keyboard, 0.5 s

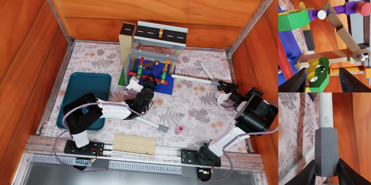R 482 839 505, -49 21 85, 5 -96 26, 28. L 69 749 486, 23 12 97, 26 -96 6, 43. Camera 940, 1 88 47, 100 -2 0

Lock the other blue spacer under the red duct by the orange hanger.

R> x28 L> d26 f48 w5 i4 e9 j26
